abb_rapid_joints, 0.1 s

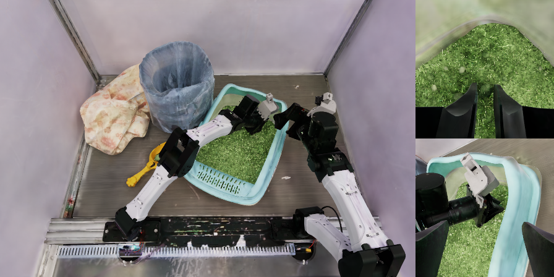R joints 7 52 45 -15 2 29, 320 -250 249, 93 9 -36, -9 -89 -44, 87. L joints -47 149 126 -19 14 12, 424 -198 36, 32 -71 -63, -91 -41 0, 17. Camera -154 28 978, 49 0 -87, -1 -100 0
T_ROB_R: MoveAbsJ [7.1,51.5,45.4,-15.5,2.2,28.9], vmax, fine, tool0;
T_ROB_R: g_MoveTo 87.0;
T_ROB_L: MoveAbsJ [-46.9,149.0,125.6,-19.2,14.0,12.2], vmax, fine, tool0;
T_ROB_L: g_MoveTo 16.9;

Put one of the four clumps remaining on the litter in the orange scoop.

T_ROB_L: MoveAbsJ [-46.6,149.4,125.4,-20.1,14.2,12.4], vmax, fine, tool0;
T_ROB_L: g_MoveTo 5.3;
